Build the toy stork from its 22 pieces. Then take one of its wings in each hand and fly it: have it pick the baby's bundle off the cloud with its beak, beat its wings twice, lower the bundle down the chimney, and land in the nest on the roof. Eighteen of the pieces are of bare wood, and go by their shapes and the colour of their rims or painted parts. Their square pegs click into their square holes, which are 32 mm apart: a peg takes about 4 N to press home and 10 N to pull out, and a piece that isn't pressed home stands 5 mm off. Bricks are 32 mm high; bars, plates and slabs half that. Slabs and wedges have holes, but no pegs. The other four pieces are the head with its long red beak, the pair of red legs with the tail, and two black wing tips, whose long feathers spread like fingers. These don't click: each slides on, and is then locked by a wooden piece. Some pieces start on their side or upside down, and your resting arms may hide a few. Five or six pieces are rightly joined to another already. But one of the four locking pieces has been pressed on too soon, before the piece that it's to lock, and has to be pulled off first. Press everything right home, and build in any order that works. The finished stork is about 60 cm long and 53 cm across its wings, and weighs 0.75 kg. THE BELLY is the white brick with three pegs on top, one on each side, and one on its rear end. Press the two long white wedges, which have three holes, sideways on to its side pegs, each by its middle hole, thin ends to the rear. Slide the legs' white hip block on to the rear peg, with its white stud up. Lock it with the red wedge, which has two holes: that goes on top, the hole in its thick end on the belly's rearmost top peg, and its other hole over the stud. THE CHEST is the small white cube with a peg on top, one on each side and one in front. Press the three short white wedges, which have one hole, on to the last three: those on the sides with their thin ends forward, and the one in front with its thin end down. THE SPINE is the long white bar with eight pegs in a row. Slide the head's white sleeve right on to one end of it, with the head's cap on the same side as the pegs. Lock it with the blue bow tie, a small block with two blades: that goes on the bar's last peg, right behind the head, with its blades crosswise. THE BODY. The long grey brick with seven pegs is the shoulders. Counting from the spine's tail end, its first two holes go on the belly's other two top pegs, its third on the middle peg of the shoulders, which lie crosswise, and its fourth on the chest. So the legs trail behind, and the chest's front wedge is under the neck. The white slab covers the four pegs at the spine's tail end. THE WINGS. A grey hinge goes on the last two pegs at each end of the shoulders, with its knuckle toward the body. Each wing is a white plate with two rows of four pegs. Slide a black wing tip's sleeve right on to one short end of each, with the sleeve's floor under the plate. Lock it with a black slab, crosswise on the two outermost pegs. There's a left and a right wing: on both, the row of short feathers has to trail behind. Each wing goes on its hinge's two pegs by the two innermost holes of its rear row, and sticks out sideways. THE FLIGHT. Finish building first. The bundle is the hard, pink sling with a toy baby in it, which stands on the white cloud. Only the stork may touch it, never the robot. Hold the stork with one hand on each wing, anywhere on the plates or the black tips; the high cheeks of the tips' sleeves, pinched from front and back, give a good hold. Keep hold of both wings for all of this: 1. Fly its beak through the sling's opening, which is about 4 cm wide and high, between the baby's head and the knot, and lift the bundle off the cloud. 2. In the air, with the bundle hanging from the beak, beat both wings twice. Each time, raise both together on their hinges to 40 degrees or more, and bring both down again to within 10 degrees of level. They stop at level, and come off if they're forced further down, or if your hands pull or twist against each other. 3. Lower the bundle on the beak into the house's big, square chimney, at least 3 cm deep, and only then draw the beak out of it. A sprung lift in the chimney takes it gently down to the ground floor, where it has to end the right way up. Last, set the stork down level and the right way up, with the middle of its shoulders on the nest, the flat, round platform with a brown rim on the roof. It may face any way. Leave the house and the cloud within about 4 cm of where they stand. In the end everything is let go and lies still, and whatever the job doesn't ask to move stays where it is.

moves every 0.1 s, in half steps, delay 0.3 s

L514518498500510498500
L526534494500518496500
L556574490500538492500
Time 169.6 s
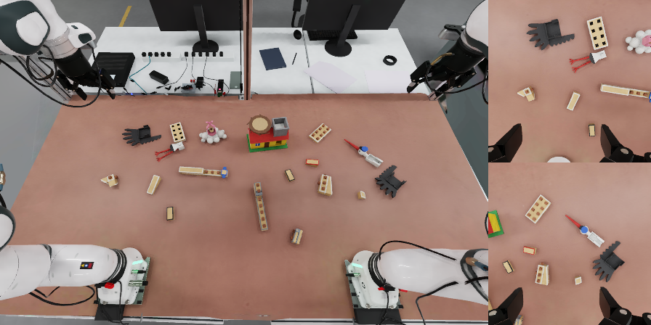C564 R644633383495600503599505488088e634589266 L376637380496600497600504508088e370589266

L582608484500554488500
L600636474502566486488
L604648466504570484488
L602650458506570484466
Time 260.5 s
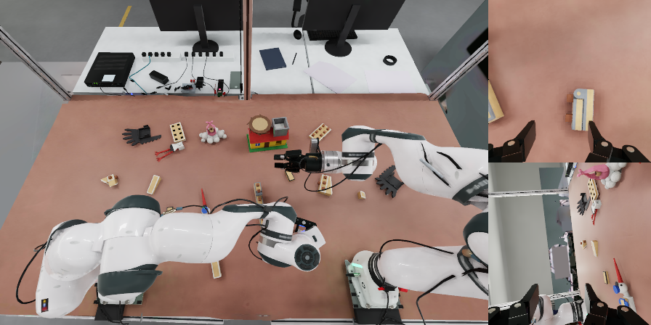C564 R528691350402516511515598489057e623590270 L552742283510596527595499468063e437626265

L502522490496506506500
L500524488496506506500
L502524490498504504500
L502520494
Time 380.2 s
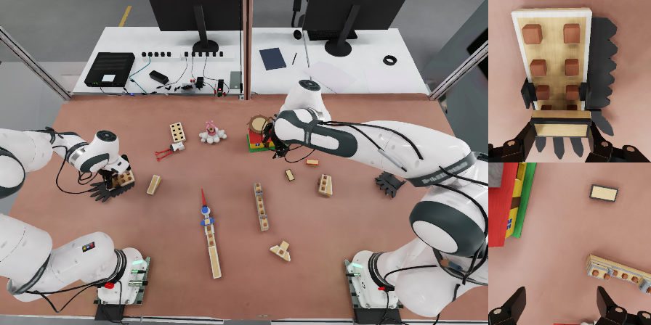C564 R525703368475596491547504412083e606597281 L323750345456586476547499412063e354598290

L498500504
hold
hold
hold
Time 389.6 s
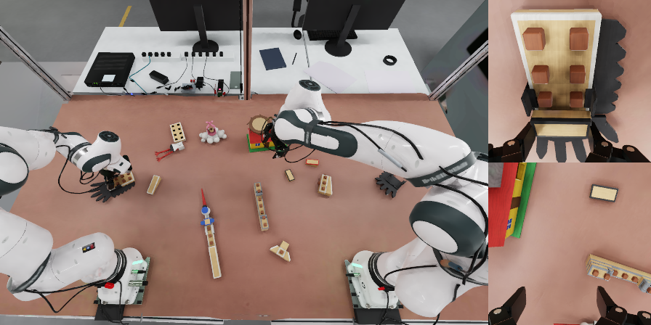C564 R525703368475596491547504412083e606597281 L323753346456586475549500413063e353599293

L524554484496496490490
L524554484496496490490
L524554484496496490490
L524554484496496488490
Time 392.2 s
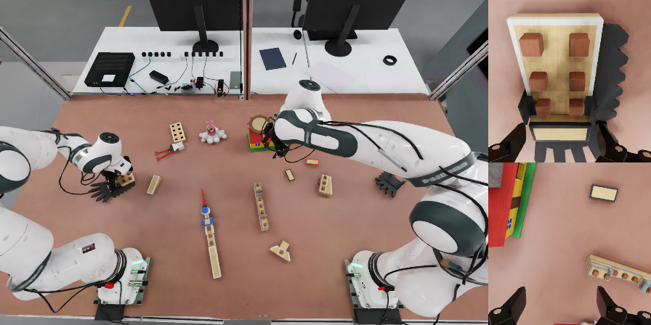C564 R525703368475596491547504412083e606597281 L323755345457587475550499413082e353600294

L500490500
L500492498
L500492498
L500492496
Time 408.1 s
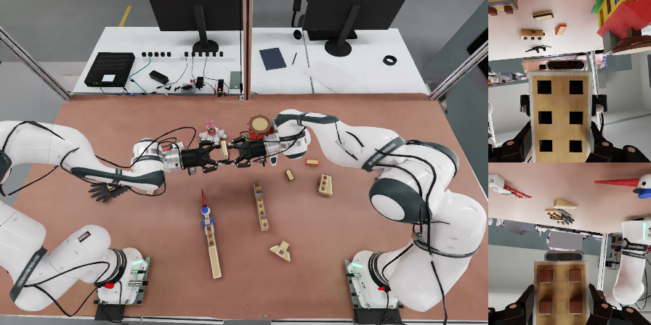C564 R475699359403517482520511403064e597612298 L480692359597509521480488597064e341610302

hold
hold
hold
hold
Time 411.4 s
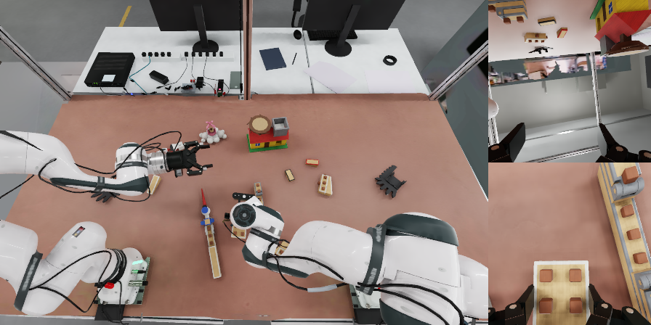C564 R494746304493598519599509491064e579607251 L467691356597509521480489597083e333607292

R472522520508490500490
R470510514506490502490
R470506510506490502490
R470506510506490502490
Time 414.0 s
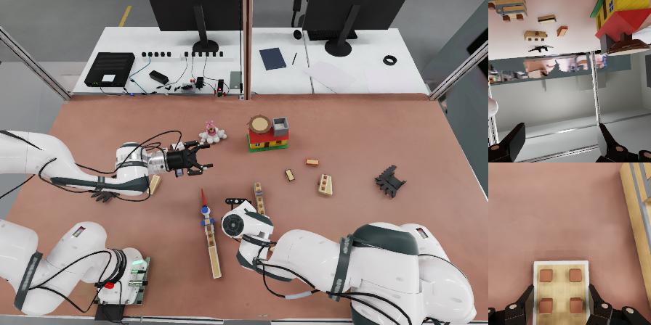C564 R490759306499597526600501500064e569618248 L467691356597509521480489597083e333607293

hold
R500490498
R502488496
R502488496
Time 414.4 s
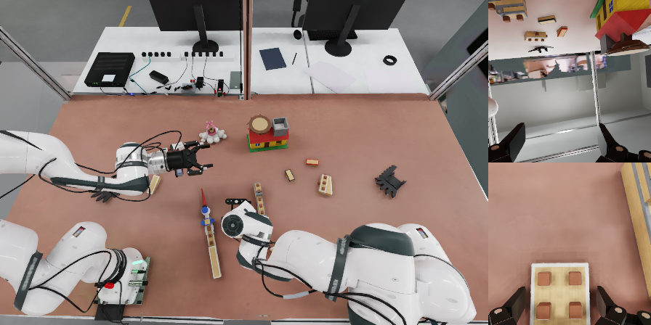C564 R490761306500596527600500500082e568619248 L467691357597509521480489597083e333607293

R504490494
R504490494
R506492494
R506480490 L488506510514502512500
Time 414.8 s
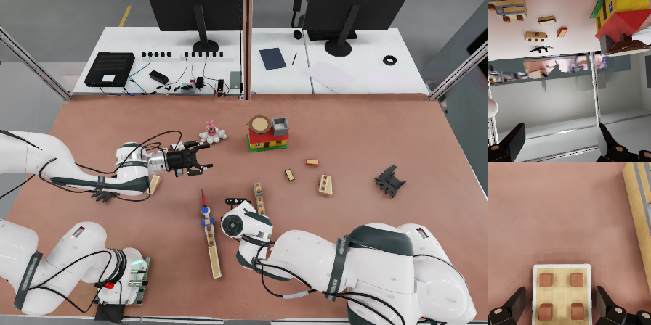C564 R490760307499596527600501500082e568619248 L467691357597509521480489597083e333607293

R508470488 L478514518526506522500
R510444482 L454530538554514546500
R512424476 L432546550576524566500
R516396492502482490500 L412562564592534580488
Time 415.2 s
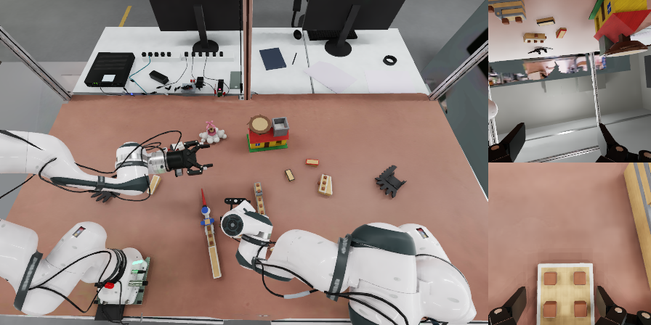C564 R489759306498596527600502500082e569618248 L466692357597510522480486597083e333607292

R520380508504466484500 L404574566598542590488
R542374540506434474500 L402586564596552594469
R562376566506410464500 L400592564594560596480
R598398582506390456500 L398596568588570594480
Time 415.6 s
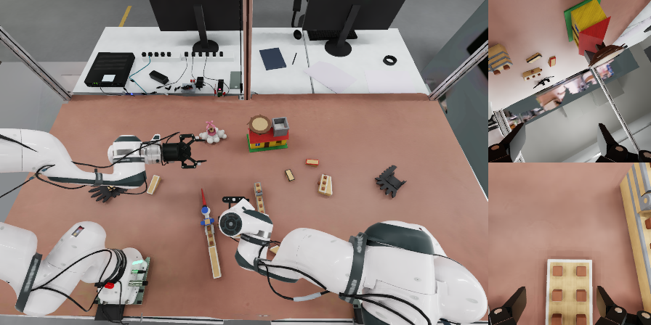C564 R488748305498596526600501505082e574612249 L458697366594529520498449586077e337603289

R624418588506380450500 L398592572584576592500
R650446584504376448500 L400586574576586588500
R664464574502378446500 L400584572570592584500
R674482560500382448500 L398584572560600580500
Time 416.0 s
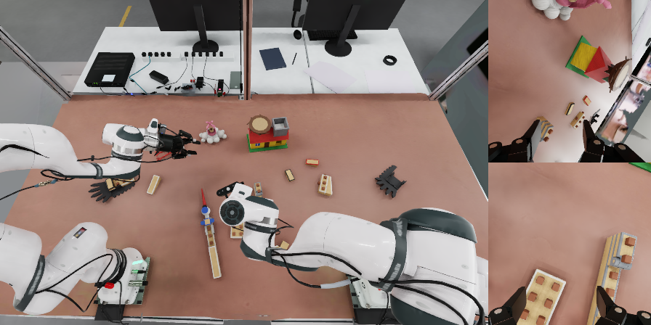C564 R496730316502595531586482549082e585603253 L444710376579560515547426547051e351597287

R676492552498386448500 L396588572552604576500
R676504542496390450500 L398592572540610572500
R674512536494394452500 L400598568528614568500
R674524526492398454500 L398604568516618566500
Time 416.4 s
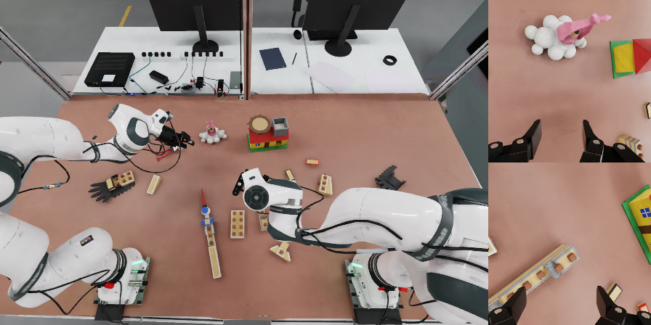C564 R519724331509592537533462587082e600595261 L430722387552585511586449490050e358599293

R672530518492402456500 L396610572508618566500
R672540508490406456500 L408596562500598554500
R670546500490410458500 L424580552496576544500
R666556486488416458500 L444552534496546530500
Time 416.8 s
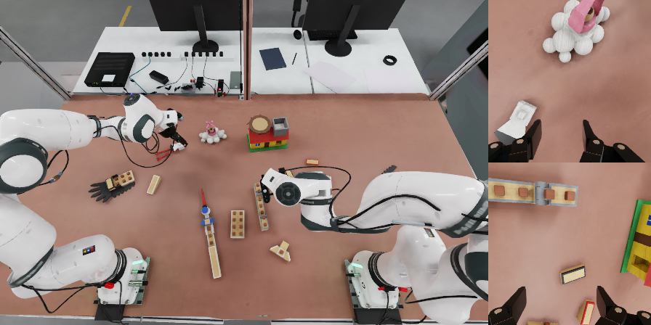C564 R547725339513590542472462588083e615590265 L416735397523597506574486435050e361606304

R662564478488420460500 L454528518496526520500
R650574462488426462500 L460510508498512514500
R640582452490434464500 L460500500498506512500
R608574452490450472500 L458500498498504512500
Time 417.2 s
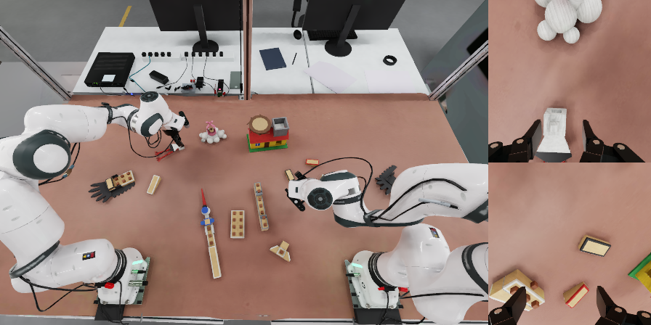C564 R574733342516587546428478566083e627589267 L410746404507600501547498412050e363615314

R584564460492462478500 L460500496498504512500
R548544478494480488500 L466500496498502510500
R526528492496492494500 L478498496500500506500
R512518500 L488498496
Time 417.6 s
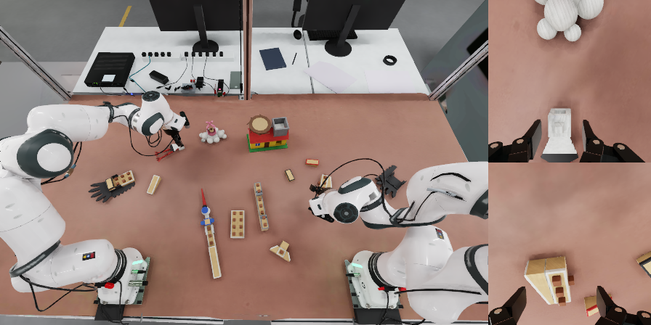C564 R593742336515586548409494540083e632589268 L409747405505600501544499410050e363616315

R506512504 L494496496
R504508506 L498496496
R504508508 L498496494
R504506508 L500498494
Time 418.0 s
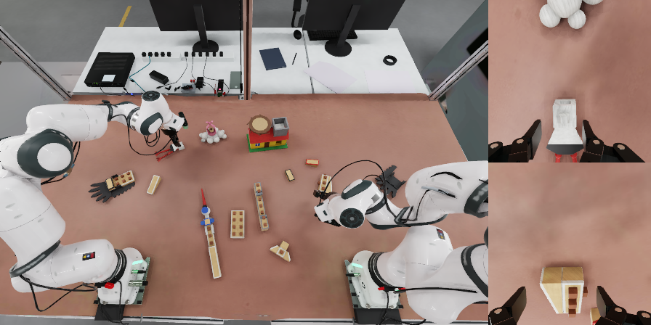C564 R598747333515586548405499531083e629589269 L405748406501600500543500409050e363616315

R504506508 L500500494
R502504506 L500500494
R500502504 L500502494
L502500494
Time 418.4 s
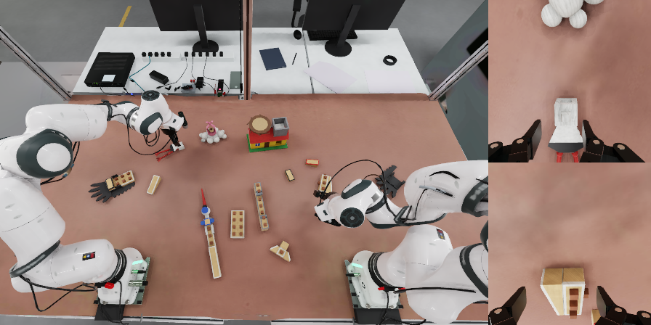C564 R599747333515587547405499532083e628589270 L405747406501600500543500410050e363616315

L502500498
R496498498
R496498498
R498498498
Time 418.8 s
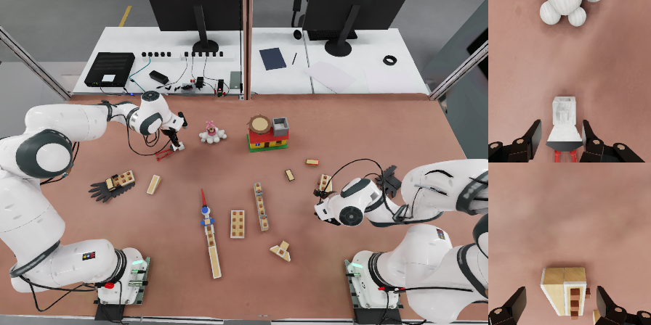C564 R599748334516587547405500532083e626590270 L405747405500600500543500410050e363615314

R498498498
R498498498
R498498498
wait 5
R502518506 L502520500
R504536514 L502540500
R508554524 L502558500
R514568532498500494500 L502572502
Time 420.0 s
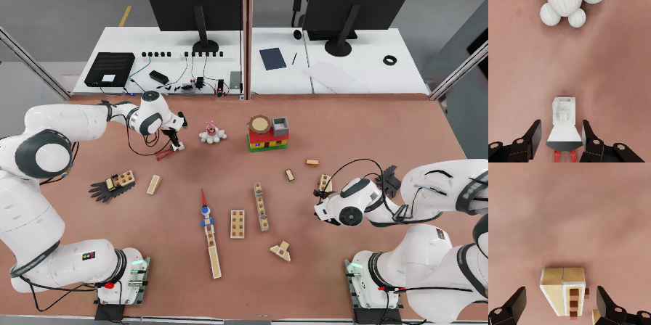C564 R599748334516587547405500532083e626590270 L405747405501600501543500410050e363615314

R516568534496500490500 L500570506
R514564528496500490500 L502562508
R508550516496500492500 L502542510
R506536508496500494500 L502524514
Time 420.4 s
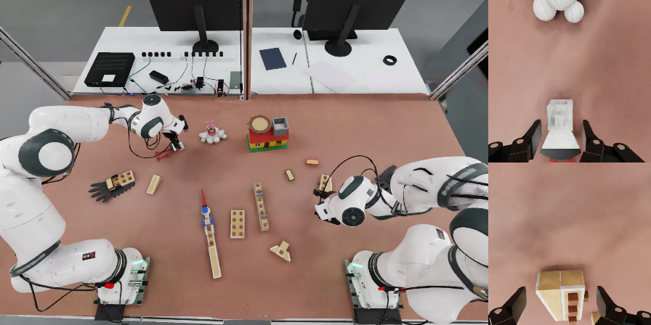C564 R599751335512586549405495532083e619591272 L405751404501600501543500410050e363617316

R504522502494500496500 L502512516
R502514500 L500506518
R502510498 L500506518
R502510498 L500506518
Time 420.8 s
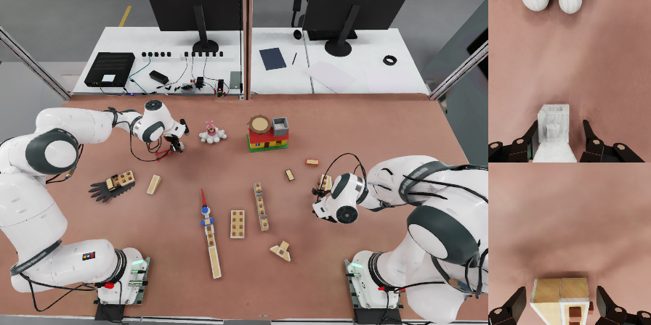C564 R600757339516586549405499532083e605596277 L405758403502600500543499410050e362620318

R502510498 L500506514
R502510500 L502508510
R502508500 L502508504
R500506500 L500506500
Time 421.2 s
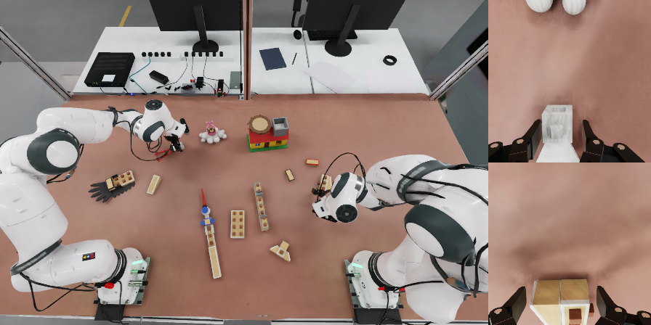C564 R600758339515586548405499532083e604597277 L405758404501600501543500410050e363621319

L498504498
L496500498
L496496496
L498496496
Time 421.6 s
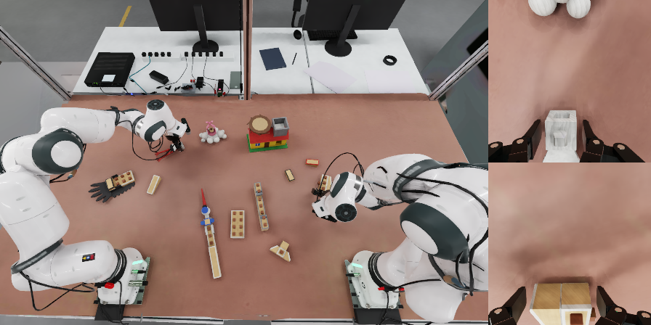C564 R601759339516587547405500532083e603598278 L406759405501600501543501410050e364622319

L498496496
L500496496
L500496498
L500496498
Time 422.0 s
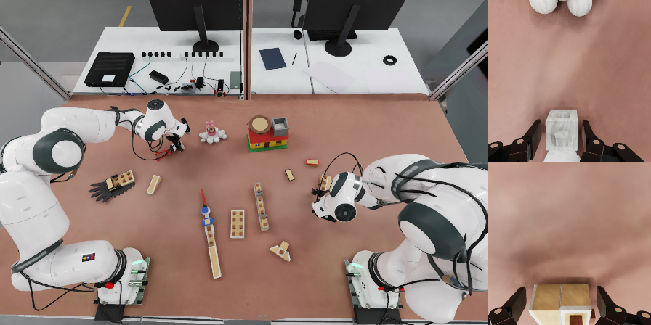C564 R600759339516587547405501532083e602598278 L405760405501600501543500410050e364622320

L500496498
R500496500502500502460 L500496498500500502460
R500496500502500502460 L500496498500500502460
R500496500502500502460 L500496498500500502460
R500496500502500502460 L500496498500500502467
R500498498502500502460 L502496498500500500467
R500498498502500502460 L502498498500500500467
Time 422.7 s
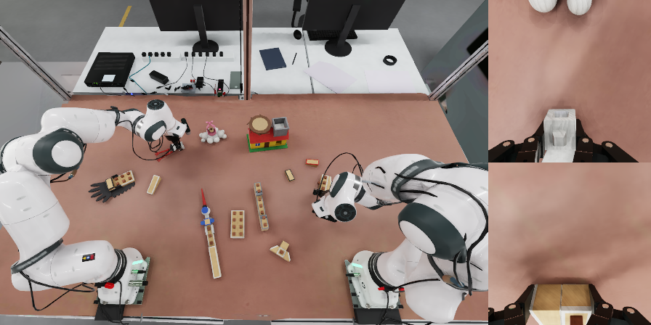C564 R600759339516587547405501532064e602598278 L405760405501600500543500410032e364622320

hold
hold
hold
hold
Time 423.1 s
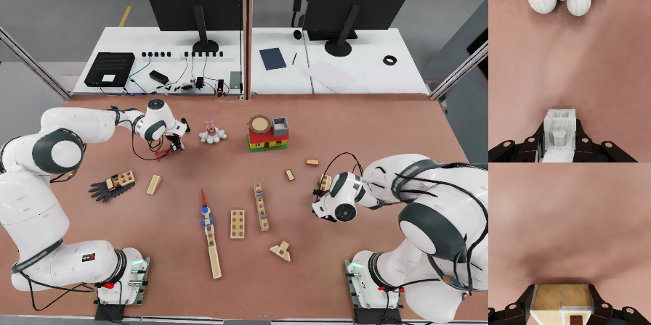C564 R600759339516587547405501531064e602598278 L405759405500600500543500410032e364622320

R500484500500502500490
R502474502
R496442502500500498490
R490412500498498496490
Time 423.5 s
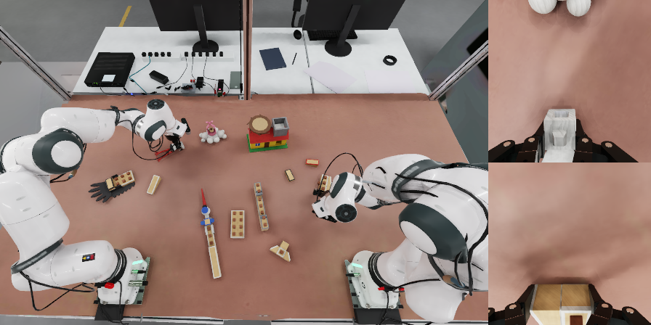C564 R600759339515587548405500531064e603597278 L405759405500600500543500410032e364622320

R454386492498490498490 L500490500
R420372478494484502490 L500478502
R382376468492476506490 L506452496502506498490
R358388464490470504490 L512430490502510498490
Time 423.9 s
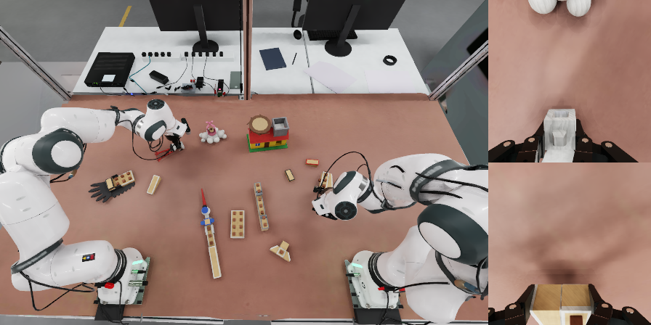C564 R599753341517586549405502531064e612594275 L405759405500600500543500410032e364622319

R338410466492466502490 L540426460500536498490
R328430470494464498490 L564432428498560500490
R318452476494464496490 L592454396498586500490
R310466486496464494490 L610472378498602500490
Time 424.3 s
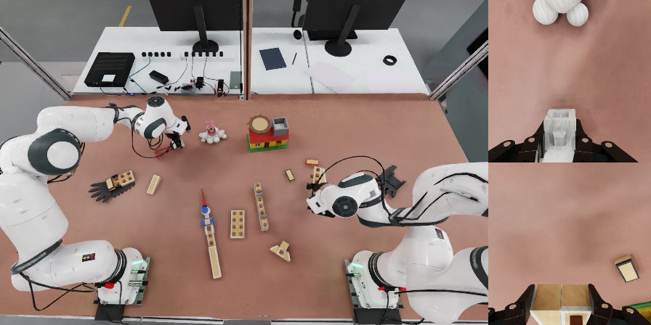C564 R583734339509587548402499520064e637589266 L407753406500600502541502409032e364619317

R302482494498462494490 L616490370500612500490
R296498498498460494490 L618498372500616500490
R288518498498460494490 L618506378502618500490
R284534498500460494490 L620510382502618498490
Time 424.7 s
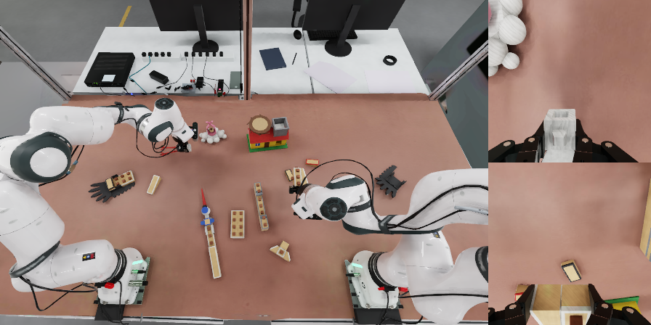C564 R559724333499588547400498502064e637589264 L423746392499600501502501400032e367612312

R282550498502460496490 L620518390502612496490
R280562496504460496490 L618526396500606496490
R282578496504460496490 L598538416500582496490
R284590494504460498490 L582548432498560494490
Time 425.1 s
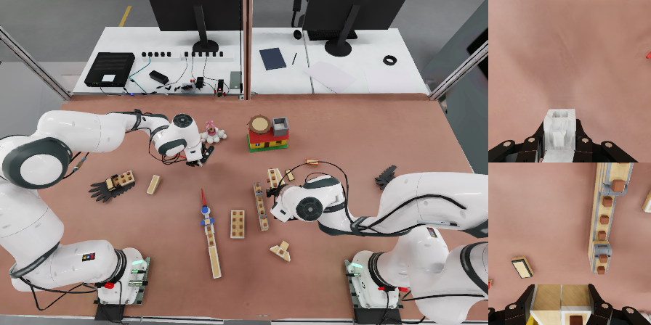C564 R532722331490588546401498483064e620590265 L441747372497600500446499416032e371610309

R294610496504462498490 L562556450498536492490
R304626498504464500490 L546562464496522490490
R336638500502470500490 L532556478496512490490
R362644500502476500490 L526546486498506490490
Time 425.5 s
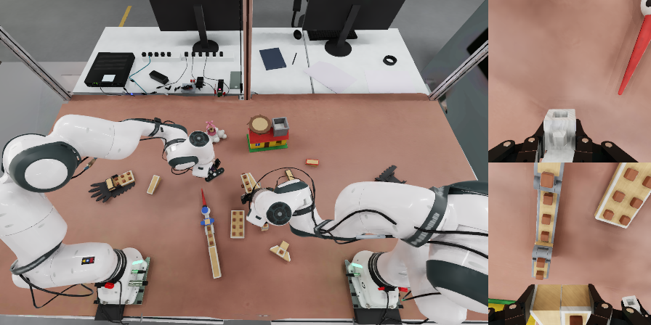C564 R505728328482587545406499465064e597597264 L454750358495600503418497443032e376611310

R404636502500484500490 L522530494498502492490
R432624500500488500490 L520518500500500492490
R452600498498492502490 L518510504500500492490
R462578498 L518508506500500492490
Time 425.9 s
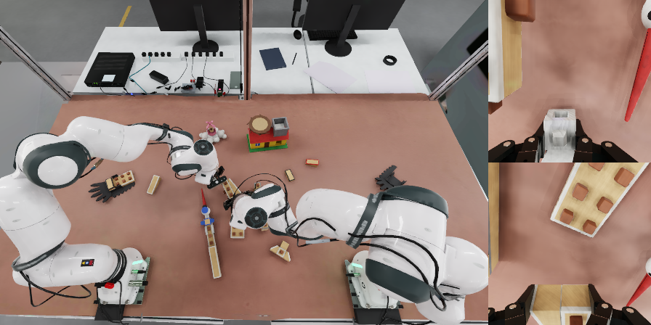C564 R486744328477587545411501453064e578610266 L457757353496600502414497449032e379614313

R468556500 L516508506500500492490
R470540500 L516508506500500494490
R472532500 L514508504
R474528498 L510508502
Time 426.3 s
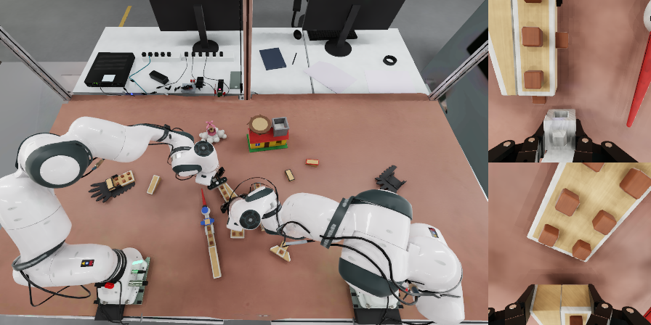C564 R482756328477587543413501451064e570619267 L458758353497600501414498449032e379615313

R476528496 L508506502
R476530496 L506502504
R476530496 L504500506
R480530496 L504498506
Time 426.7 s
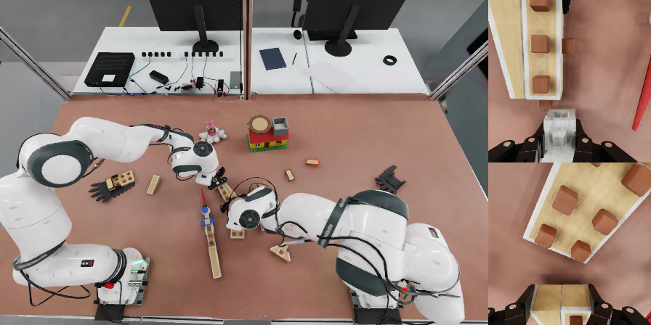C564 R482756328477587543413501451064e569620267 L459758353499600502414499449032e379615313

R488528498
R494520496
R498510498
R500506496 L496500498
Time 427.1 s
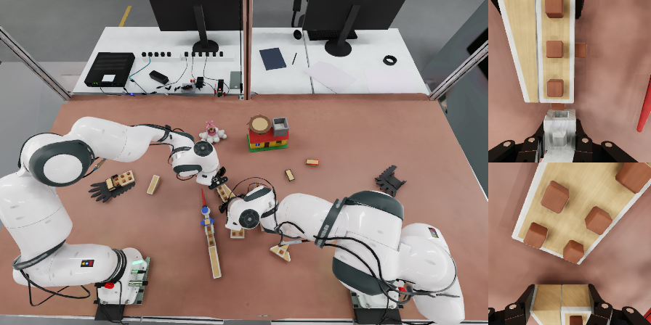C564 R479758328474587543414499449064e567622267 L460759353499600501414500449032e379616314

R504506496 L496500498
R506506496 L496500498
R506506496 L496500498
R506506494 L496500498
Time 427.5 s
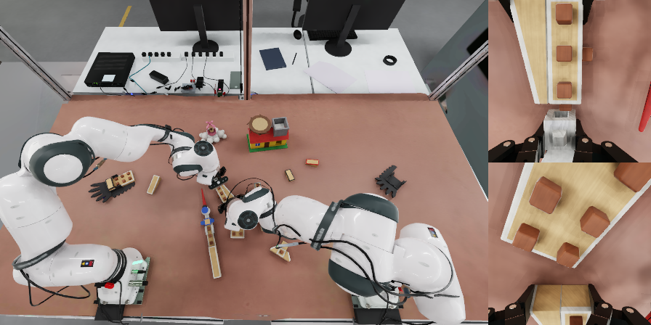C564 R478759328474586543414500449064e566624266 L460759353500600501414500449032e379616314

R506506494
R506506494
R506506494
R506506494
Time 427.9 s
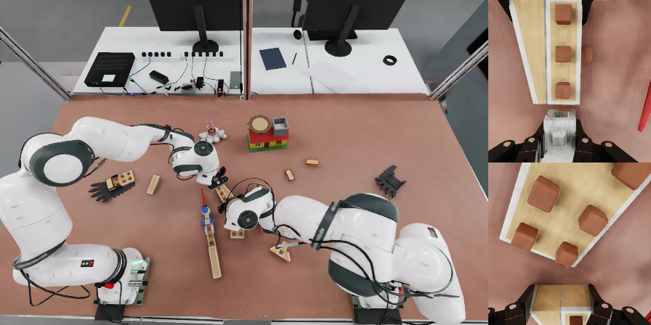C564 R478759328474586543414499450064e566624266 L460759353499600501414500449032e379616314

R506506494
R506506494 L498502502500502500490
R506506494 L496506504500506500490
R506506494 L496506502
R506506494 L498506500
R506506494 L500504498
R506506494 L502502498
R506506494 L502502498
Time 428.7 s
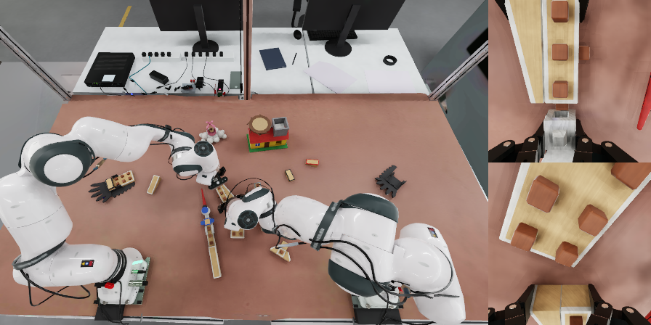C564 R478759328474586543413499450064e566624266 L459759353499600502413500450032e379616314

R506506494
R506506494
R506506494
R506506494 L500502498
R506506494
R506506494
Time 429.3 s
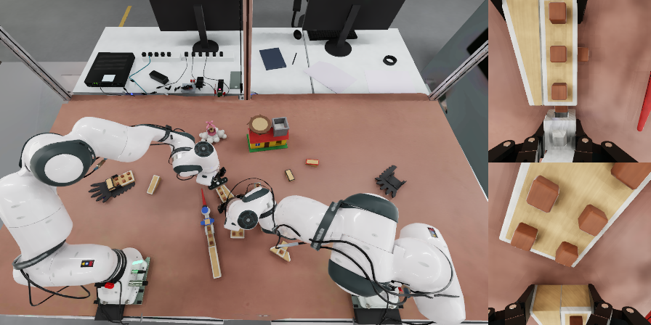C564 R478759328474586543413499450064e566624266 L459759353499600502413500451032e379616314

R506506494
R506506494
R506506494
R506506494
R506506494 L502498500
R506506494
R506506494 L502498498
R506506494
R506506494
R506506494 L502500496
R506506494 L502500496
R506506494 L502500496
R506506494 L502500494
R506506494 L502500494
R506506494 L502500492
